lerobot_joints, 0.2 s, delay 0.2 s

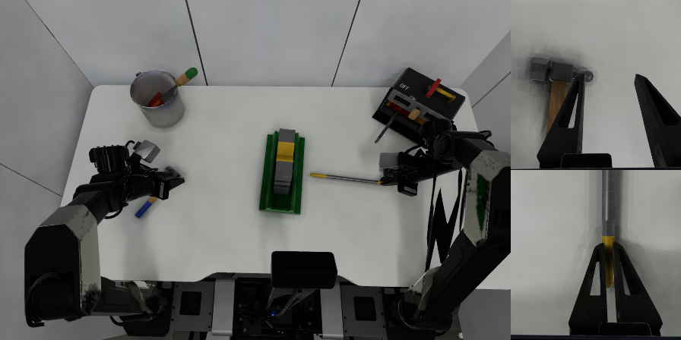R joints -5 115 -75 48 26 -88, 320 -286 20, 5 43 -90, 99 -12 0, 10. L joints 8 91 -44 12 -37 20, 301 274 68, 47 -52 -71, -46 -83 31, 43. Camera 8 42 824, 39 3 -92, 3 -100 -2
{"right_j1.pos": -5.4, "right_j2.pos": 115.3, "right_j3.pos": -74.6, "right_j4.pos": 48.4, "right_j5.pos": 25.7, "right_j6.pos": -88.2, "right_grip.pos": 10, "left_j1.pos": 7.8, "left_j2.pos": 91.1, "left_j3.pos": -43.7, "left_j4.pos": 11.9, "left_j5.pos": -36.8, "left_j6.pos": 20.0, "left_grip.pos": 45}

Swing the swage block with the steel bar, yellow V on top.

{"right_j1.pos": -5.4, "right_j2.pos": 115.3, "right_j3.pos": -74.6, "right_j4.pos": 48.4, "right_j5.pos": 25.7, "right_j6.pos": -88.2, "right_grip.pos": 0, "left_j1.pos": 13.1, "left_j2.pos": 89.0, "left_j3.pos": -39.5, "left_j4.pos": 8.8, "left_j5.pos": -35.7, "left_j6.pos": 33.0, "left_grip.pos": 45}
